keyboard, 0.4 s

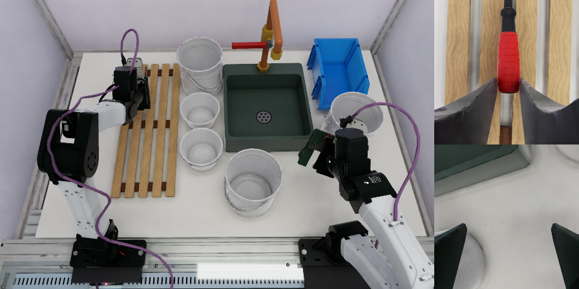R 262 814 404, -5 65 76, 93 32 -20, 87. L -260 886 663, -3 60 80, 100 0 3, 21. Camera 943, -1 88 48, 100 1 0

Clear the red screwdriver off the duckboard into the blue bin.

L> d1 f2 s1 x21
